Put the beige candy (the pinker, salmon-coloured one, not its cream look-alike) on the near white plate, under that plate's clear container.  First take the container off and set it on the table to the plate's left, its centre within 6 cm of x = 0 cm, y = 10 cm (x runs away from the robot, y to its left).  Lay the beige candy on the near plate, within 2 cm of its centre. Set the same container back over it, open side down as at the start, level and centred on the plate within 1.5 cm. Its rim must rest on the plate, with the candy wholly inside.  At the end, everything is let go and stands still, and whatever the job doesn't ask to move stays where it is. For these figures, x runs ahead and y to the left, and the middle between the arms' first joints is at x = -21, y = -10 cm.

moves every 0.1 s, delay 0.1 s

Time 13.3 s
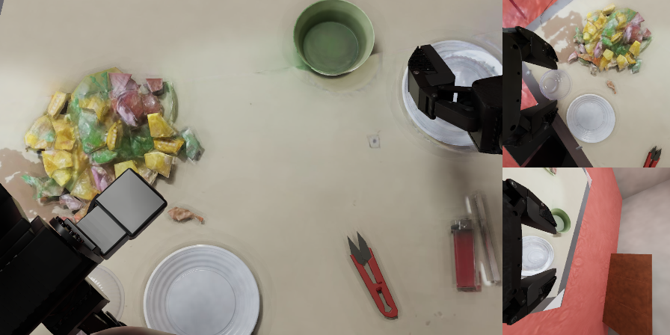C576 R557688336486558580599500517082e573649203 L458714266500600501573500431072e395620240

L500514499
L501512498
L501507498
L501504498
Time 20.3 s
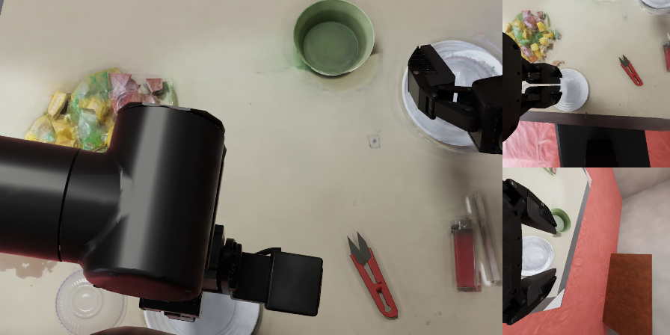C576 R557688336486558580599500517082e573649203 L485709271500600501486501401011e423609274

L495498537500504500509e503459519
L493500545502505500500e505459518
L491502546502505501500
L493507528501503501500
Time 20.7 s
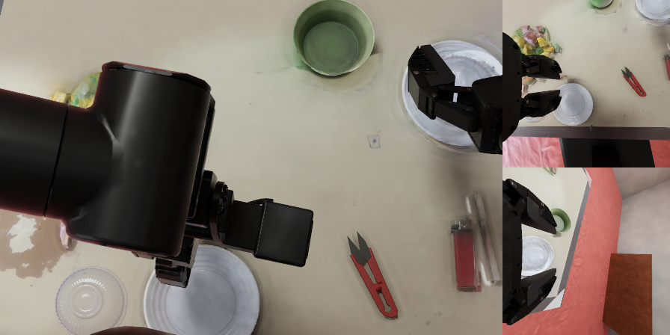C576 R557688336486558580599500517082e573649203 L484709283501600500480500402026e424598279

L497509515
L499507502
L500503501
hold
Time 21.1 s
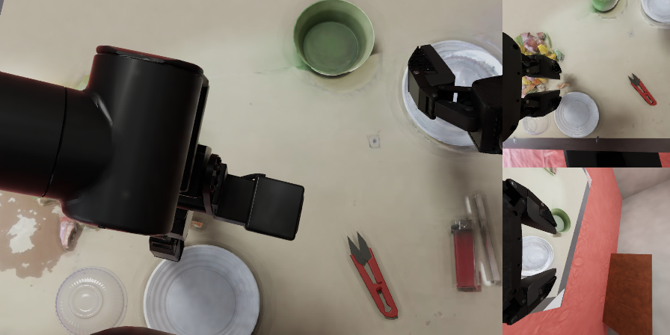C576 R557688336486558580599500517082e573649203 L482712289500600501478501402026e425596280

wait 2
L501506500
L501512499
L500513498
L500511499
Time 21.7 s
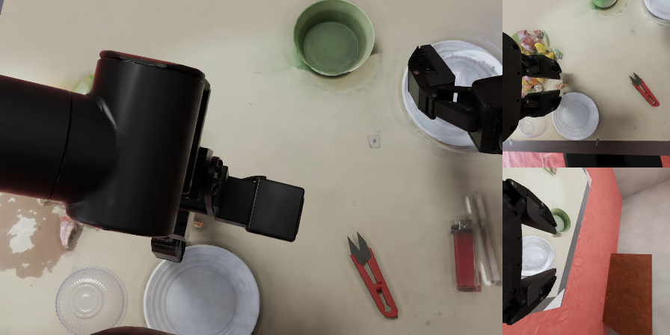C576 R557688336486558580599500517082e573649203 L483714289500600501478501402026e426597280

L500506501
L500503500
L500501501500500500494
L500501501500500500494
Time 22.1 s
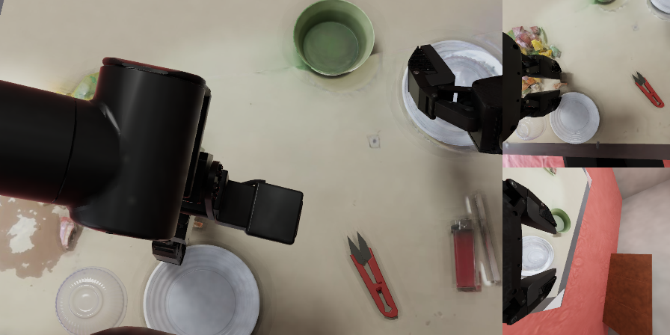C576 R557688336486558580599500517082e573649203 L482717288500600500478500402026e426598280

L500500501500500500488
L501500500500500500488
L501500500500500500489
L500500500501500500491
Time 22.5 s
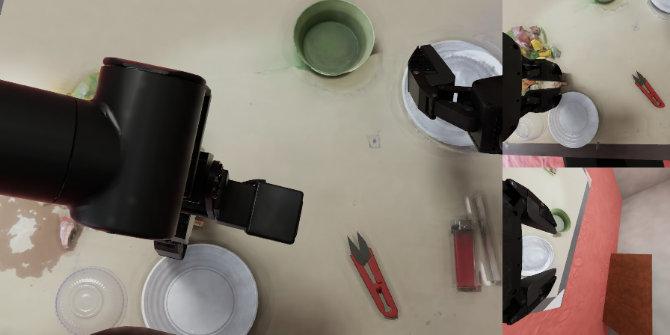C576 R557688336486558580599500517082e573649203 L483717289500600500478500402014e426599280

L500500501501500500493
L500500500500500500495
L500500500500500500495
L500500501500500500504
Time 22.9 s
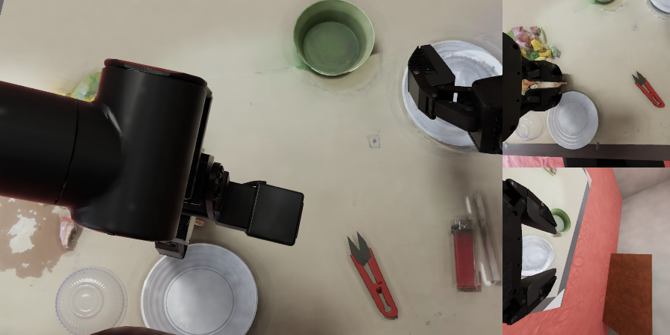C576 R557688336486558580599500517082e573649203 L483717289500600501478501402012e426599280

hold
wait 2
L500498500
L500497500
L500495500
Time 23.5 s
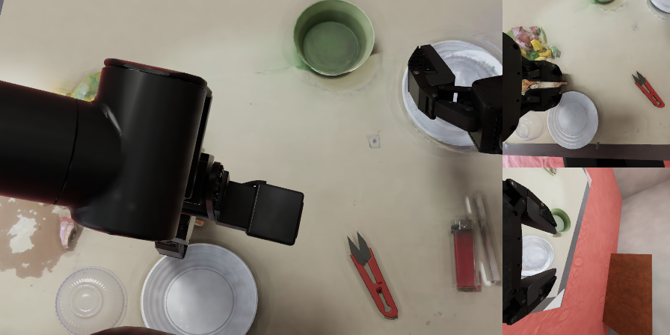C576 R557688336486558580599500517082e573649203 L483717288500600501478501402012e426599280

L500494501
L500493502
L500492502
L500487501
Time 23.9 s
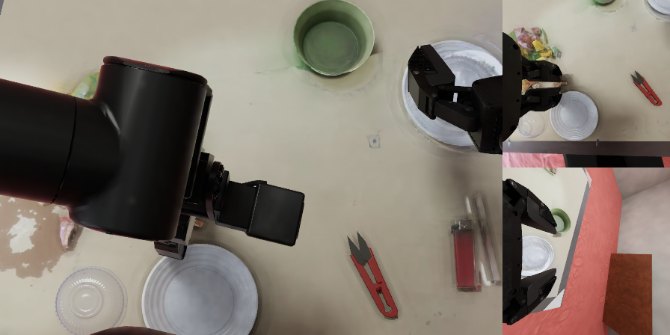C576 R557688336486558580599500517082e573649203 L483715288500600500478500402012e426598280

L500481500
L505483484
L510487467
L513495451
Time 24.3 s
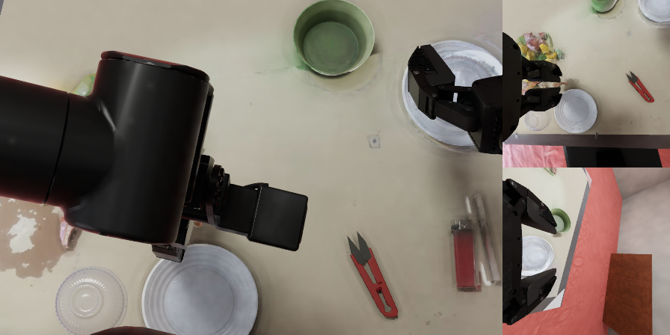C576 R557688336486558580599500517082e573649203 L483709285500600502479502402012e425597280

L514500450
L511504461
L509505473
L504503489e505502501
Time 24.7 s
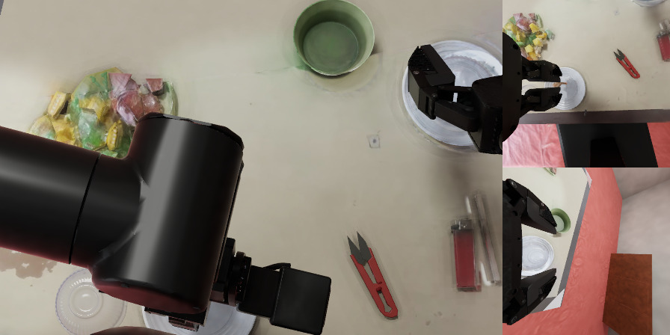C576 R557688336486558580599500517082e573649203 L488710268500600501478501402012e427607276

L503501495e503495504
L499499503
L499499502
hold
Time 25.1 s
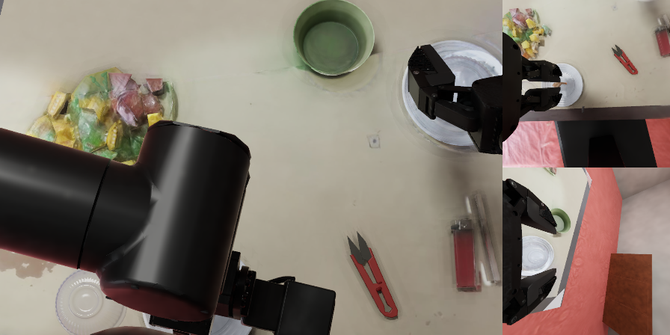C576 R557688336486558580599500517082e573649203 L489710266500600501478501402012e428607276

hold
L499506500
L497513500
L496514499
L497512498e504496503
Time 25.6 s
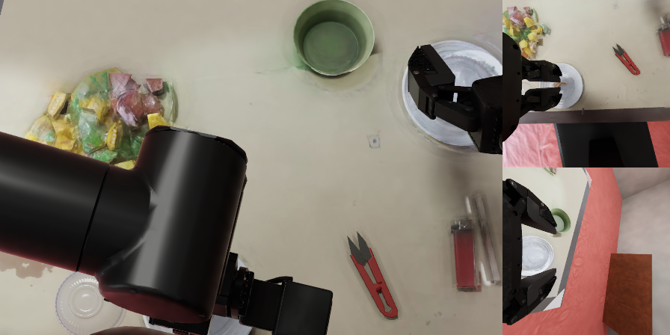C576 R557688336486558580599500517082e573649203 L488713267500600501478501402012e428608276

L499507499e505493505
L498503502
L499501502500500500519
L500501501500500500519
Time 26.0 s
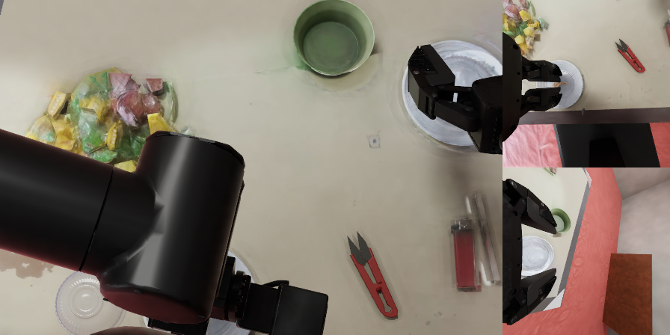C576 R557688336486558580599500517082e573649203 L488716266500600500478500402014e429606277

L500494502501500500540
L500487501501500500540e501488505
L492476501500500499540e491479507
L483468503500500500534
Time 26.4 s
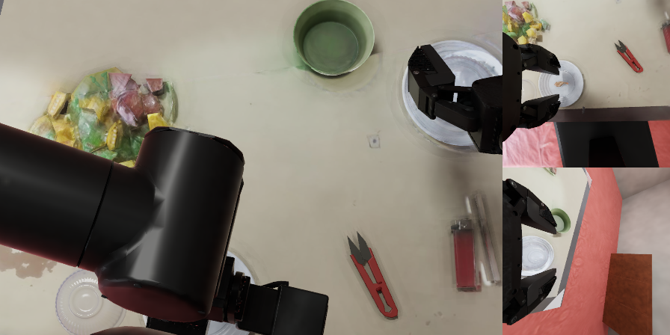C576 R557688336486558580599500517082e573649203 L487713265501600500478500402055e427604278

L461480503501500500522
L447495504501500500512
L440502500
L449502501
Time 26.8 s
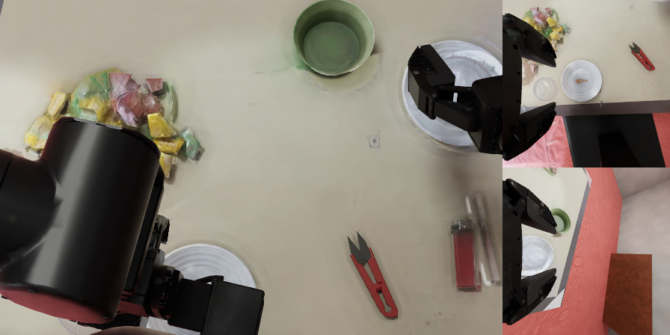C576 R557688336486558580599500517082e573649203 L471707266501600501478501402083e414594276

L465501501
L477500500
L491499500
L496499500
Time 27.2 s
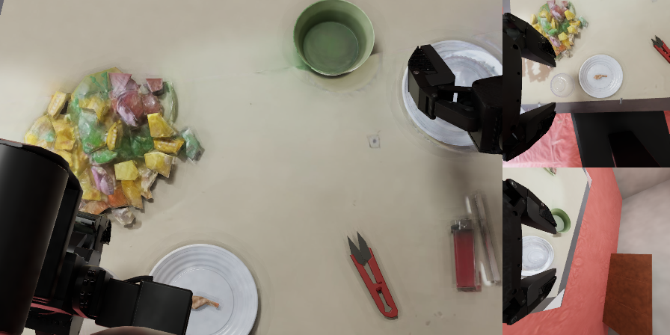C576 R557688336486558580599500517082e573649203 L459707266500600501479501402083e404588271

hold
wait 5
L500508500
L500515500
L498524498
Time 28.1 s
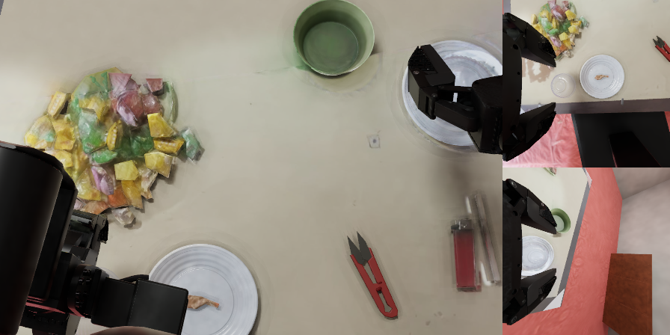C576 R557688336486558580599500517082e573649203 L458708266501600501479501402083e403588271

L498528498
L498523498
L499516498
L500509500
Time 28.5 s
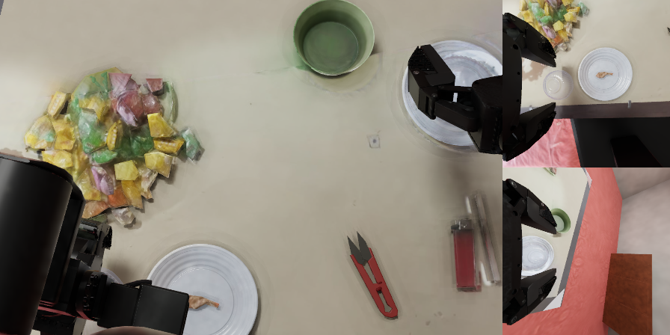C576 R557688336486558580599500517082e573649203 L458718266500600501479501402083e406594271

L500505500
L501503500500500500460
L501502499500500500460
L500501500500500500460
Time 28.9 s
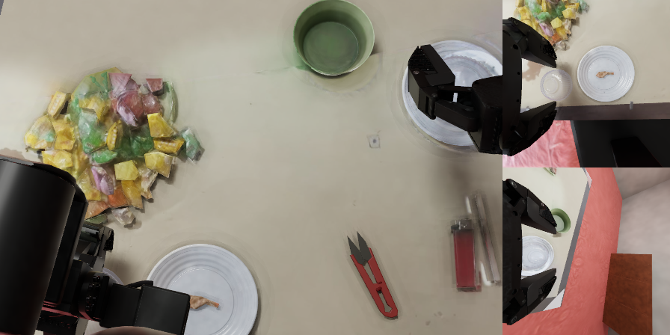C576 R557688336486558580599500517082e573649203 L458719266500600500479501402076e406595271

L500501500500500500460
L500501500500500500460
L500501500500500500460
L500494500
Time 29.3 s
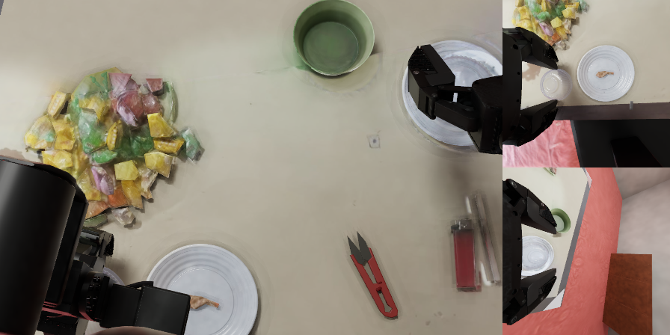C576 R557688336486558580599500517082e573649203 L458719266500600500479500402072e406594271

L500486500
L509475501
L519467502e501495502
L544478504e522514509
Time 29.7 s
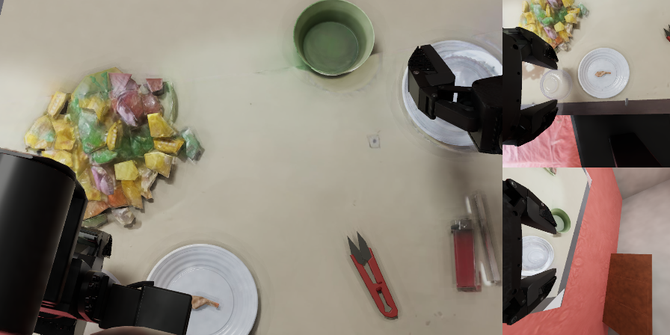C576 R557688336486558580599500517082e573649203 L459713265499600500479499402072e407593272

L563493502
L567501498
L559502498
L538506499
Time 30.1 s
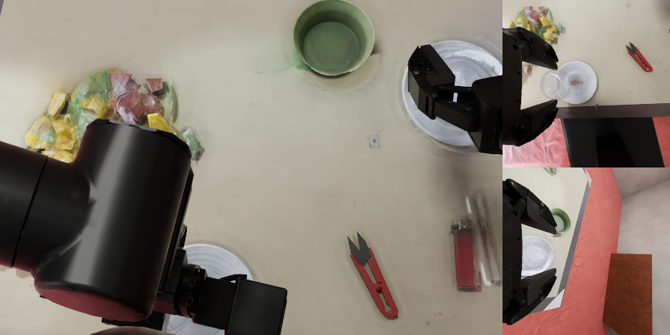C576 R557688336486558580599500517082e573649203 L478709267500600501479501402072e420601276

L521510499e522503505
L506507499e511497504
L501502501
L500500502
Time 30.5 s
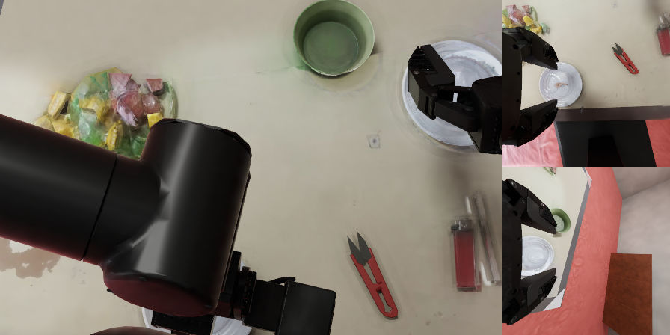C576 R557688336486558580599500517082e573649203 L489712266500600500479500402072e430604279

hold
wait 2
L499508501
L499516501
L498517498
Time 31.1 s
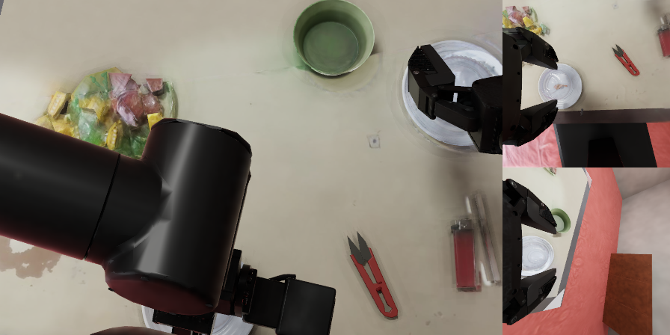C576 R557688336486558580599500517082e573649203 L489714267501600501479501402072e430604279

L499515496
L499509497
L499504497
L500502498500500500514
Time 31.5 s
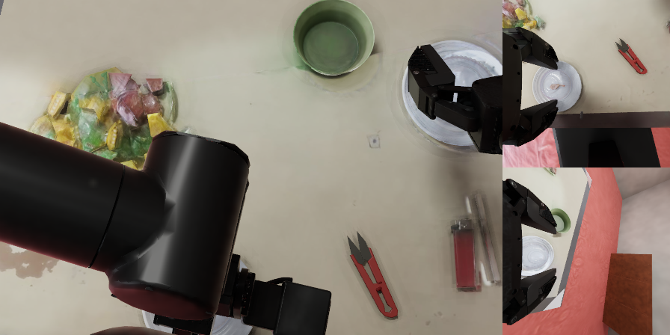C576 R557688336486558580599500517082e573649203 L488718267500600501479501402072e431606278

L500502499500500500512
L500496499500500500511
L500490499500500500506
L501477500
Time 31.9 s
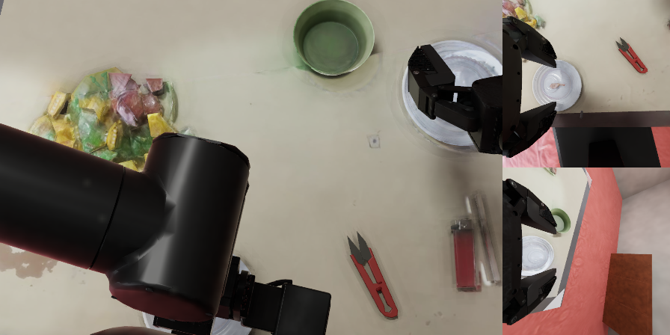C576 R557688336486558580599500517082e573649203 L488718266500600501479501402082e431606278

L501467501
L502462502e496476508
L501462502e497472509
L501472504
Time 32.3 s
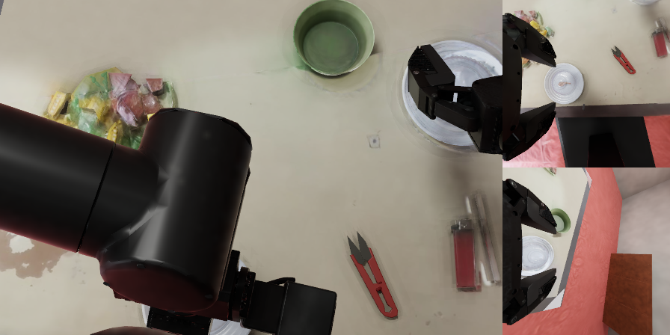C576 R557688336486558580599500517082e573649203 L488705265500600500479500402083e429601280

L501482502
L499492501
L500497501e500490503
Le501492503
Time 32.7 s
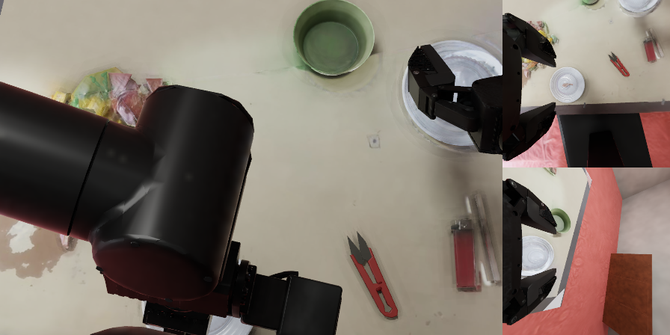C576 R557688336486558580599500517082e573649203 L489699266500600501479501402083e429596281

hold
hold
hold
hold
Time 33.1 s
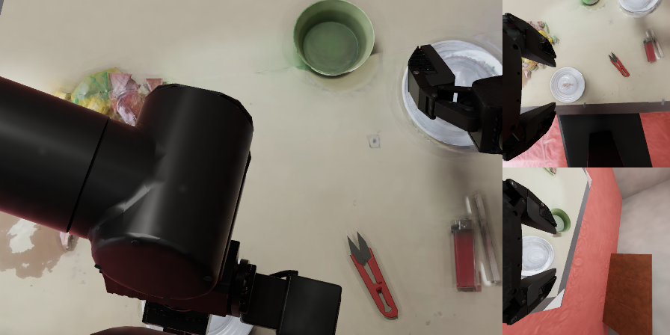C576 R557688336486558580599500517082e573649203 L488699266500600501479501402083e430594282

hold
hold
hold
hold
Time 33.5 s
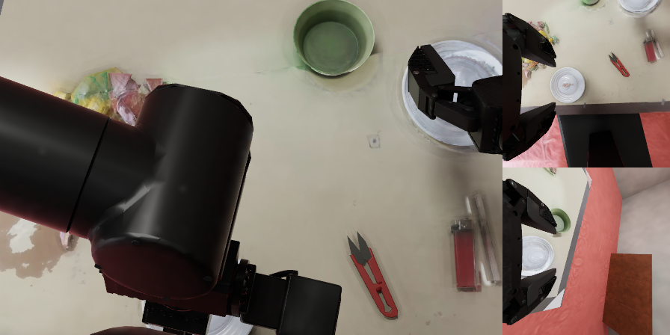C576 R557688336486558580599500517082e573649203 L488699266500600501479501402083e430594282

hold
hold
hold
hold
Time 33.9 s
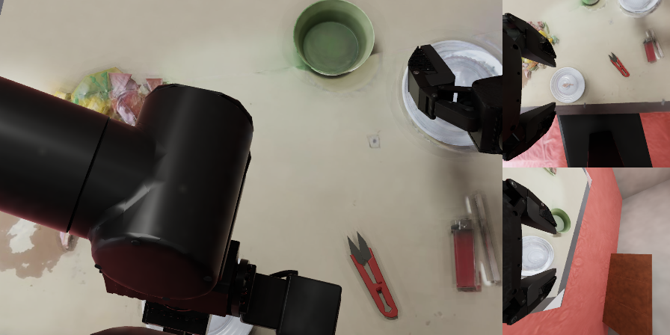C576 R557688336486558580599500517082e573649203 L488699266500600501479501402083e430594282

hold
hold
hold
hold
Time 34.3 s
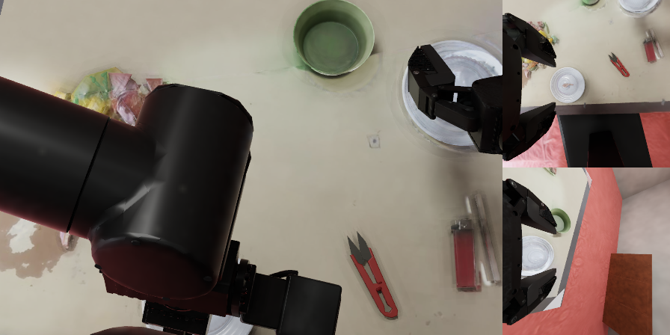C576 R557688336486558580599500517082e573649203 L488699266500600501479501402083e430594282

done
